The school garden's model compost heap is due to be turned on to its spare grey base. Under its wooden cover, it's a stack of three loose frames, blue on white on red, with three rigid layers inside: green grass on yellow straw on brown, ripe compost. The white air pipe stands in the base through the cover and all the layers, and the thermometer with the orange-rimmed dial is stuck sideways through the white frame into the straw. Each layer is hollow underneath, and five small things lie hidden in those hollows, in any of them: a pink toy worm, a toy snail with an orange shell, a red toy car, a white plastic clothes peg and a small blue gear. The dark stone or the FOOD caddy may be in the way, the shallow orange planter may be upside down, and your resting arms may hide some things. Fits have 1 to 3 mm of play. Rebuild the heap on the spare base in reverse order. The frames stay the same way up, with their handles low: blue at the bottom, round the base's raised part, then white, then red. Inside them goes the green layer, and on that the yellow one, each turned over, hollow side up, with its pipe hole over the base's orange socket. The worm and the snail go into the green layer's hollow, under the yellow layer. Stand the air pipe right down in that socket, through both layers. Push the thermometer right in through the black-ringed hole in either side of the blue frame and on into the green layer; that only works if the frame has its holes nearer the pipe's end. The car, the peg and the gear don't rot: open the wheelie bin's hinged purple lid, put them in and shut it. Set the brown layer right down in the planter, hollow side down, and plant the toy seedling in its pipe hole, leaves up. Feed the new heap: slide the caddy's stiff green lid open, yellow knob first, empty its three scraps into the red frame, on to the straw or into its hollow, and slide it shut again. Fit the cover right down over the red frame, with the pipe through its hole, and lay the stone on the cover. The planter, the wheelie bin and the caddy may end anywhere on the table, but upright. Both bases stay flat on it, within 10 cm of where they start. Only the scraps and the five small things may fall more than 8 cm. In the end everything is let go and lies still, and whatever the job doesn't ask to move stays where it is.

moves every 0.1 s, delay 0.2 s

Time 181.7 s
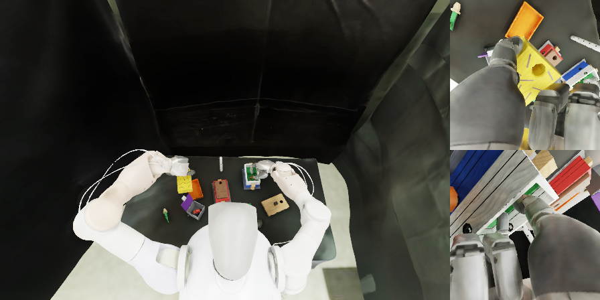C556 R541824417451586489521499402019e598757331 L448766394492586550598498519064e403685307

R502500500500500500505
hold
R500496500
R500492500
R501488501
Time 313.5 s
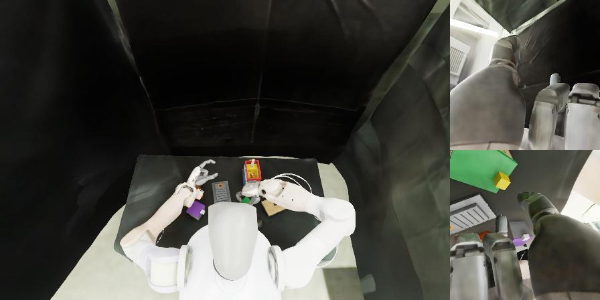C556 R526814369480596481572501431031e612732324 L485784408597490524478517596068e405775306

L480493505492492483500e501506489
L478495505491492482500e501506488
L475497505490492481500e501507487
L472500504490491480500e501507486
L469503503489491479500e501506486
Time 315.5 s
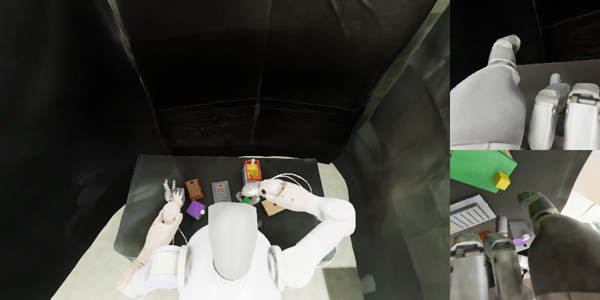C556 R526814369480596481572501431031e612732324 L421811398482472594542584533068e407783270

L488521474492492476500e502496479
L491518475493493478500e502496480
L494515475493494478500e502495481
L496512475494494478500e502494481
L497510476495494480500e502494482
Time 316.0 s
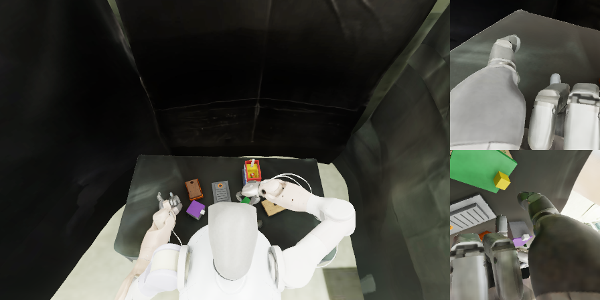C556 R526814369480596481572501431031e612732324 L415822385462501593571564528068e408781259

L499507478495494481500e502494483
L501504479496495481500e502493484
L501503480496495482500e502492484
L502501482497496483500e502493486
L502498483498496484500e502492486
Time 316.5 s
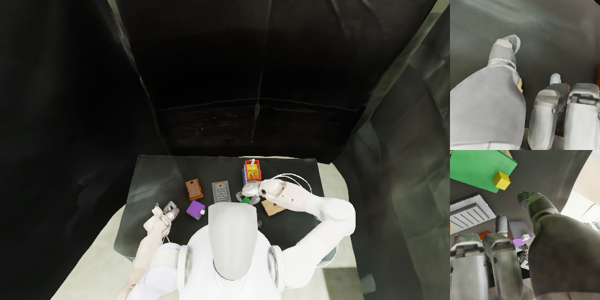C556 R526814369480596481572501431031e612732324 L414825373457526587587538532068e409778250

L502497485498496485500e501492487
L502496486498497486500e501493488
L503495487499497488500e502493489
L503495489499497489500e502493490
L502494491500497490500e501493491
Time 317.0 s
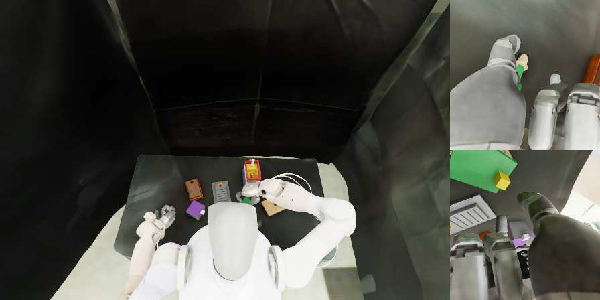C556 R526814369480596481572501431031e612732324 L415823365460541582592515537068e409774243

L502494492500498491500e501494492
L502494493500498492500e501495493
L501495494500499494500e501496495
L501497496500499495500e501497496
L501497497500499497500e500498498
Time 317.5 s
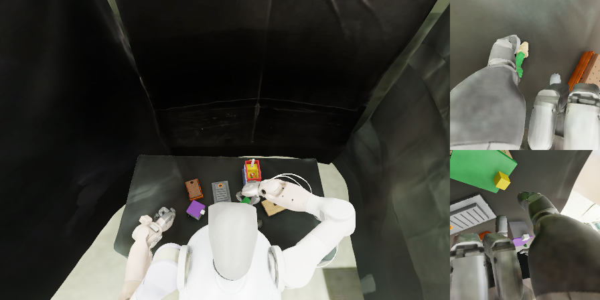C556 R526814369480596481572501431031e612732324 L416820361464548580591500541068e410771239

L501498498e500498498
Le500500500
hold
hold
hold
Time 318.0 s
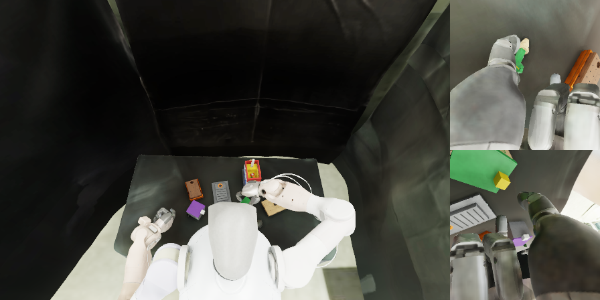C556 R526814369480596481572501431031e612732324 L416820360465549580591498541068e411771238

hold
L500504501e504505501
L500514501e514514502
L501517500e516516502
L501508500e509508501
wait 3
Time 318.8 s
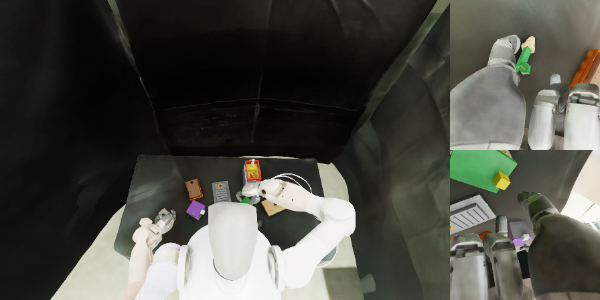C556 R526814369480596481572501431031e612732324 L416824360465549580591498542068e415775238

hold
L500502500500500499464
L500504499500500499464
L500504499500500500489
L500505500e492495501
L500507500e491495502
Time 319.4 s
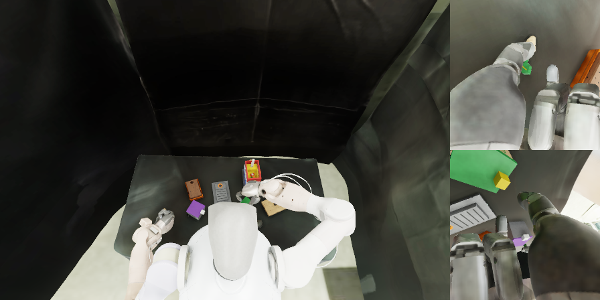C556 R526814369480596481572501431031e612732324 L416826359465549580591498542032e415775239

L499509500
L500507500
L500506500
L500507500
L501507500
